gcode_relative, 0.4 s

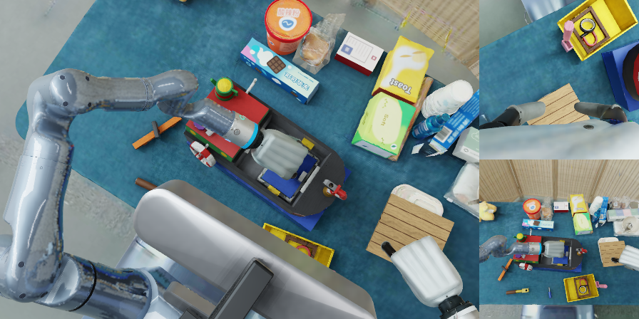R 343 -277 240, -16 6 -99, 36 93 0, 36, tips -15 100 120, -28 132 136, -31 81 85, -49 78 81, -63 79 64. L 401 35 123, -9 3 -100, -2 -100 -3, 15, tips 15 101 113, 35 118 133, 29 80 71, 47 78 67, 63 84 55. Camera 216 14 1083, 14 10 -99, 58 -82 0

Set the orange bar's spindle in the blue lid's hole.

T1 G91 G1 X0.0 Y0.0 Z0.0 A0.0 B0.0 C0.0 S42.1
T2 G91 G1 X-0.5 Y0.3 Z1.1 A-0.1 B0.1 C-0.1 S27.5
T2 M100 (thumb) 0.8 -1.0 2.1
T2 M100 (index) 0.2 2.2 0.8
